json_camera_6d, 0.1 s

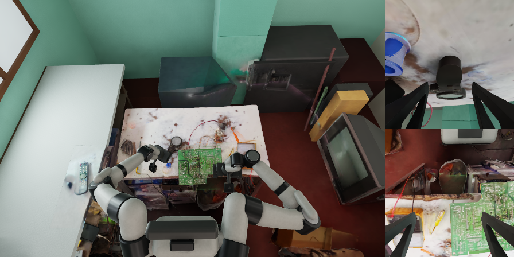R 165 236 1120, 2 52 86, -100 0 2, 89. L -158 150 1336, 30 9 95, -84 -44 30, 59. Camera 1239, -3 -53 -85
{"right": {"position": [0.165, 0.236, 1.120], "rotation": [-0.016, 0.855, -0.518, -1.000, -0.005, 0.023], "gripper": 0.089}, "left": {"position": [-0.158, 0.150, 1.336], "rotation": [-0.447, 0.893, 0.056, -0.844, -0.442, 0.303], "gripper": 0.059}}

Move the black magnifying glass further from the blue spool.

{"right": {"position": [0.165, 0.236, 1.120], "rotation": [-0.016, 0.855, -0.518, -1.000, -0.005, 0.023], "gripper": 0.089}, "left": {"position": [-0.153, 0.150, 1.342], "rotation": [-0.448, 0.892, 0.064, -0.842, -0.445, 0.305], "gripper": 0.060}}
